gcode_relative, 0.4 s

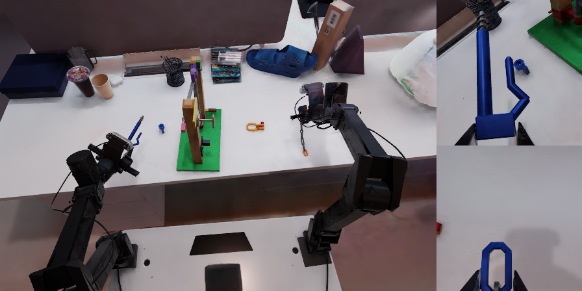R 415 -332 132, 66 13 -74, 16 -99 -3, 22. L 315 287 145, 85 -33 -40, -48 -81 -34, 28. Camera -145 8 863, 52 -3 -85, -8 -100 -2

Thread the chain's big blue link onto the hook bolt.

T1 G91 G1 X-52.6 Y-6.8 Z64.5 A0.0 B0.0 C0.0 S0.0
T2 G91 G1 X-41.8 Y-61.4 Z66.5 A12.9 B-23.6 C-17.6 S0.0
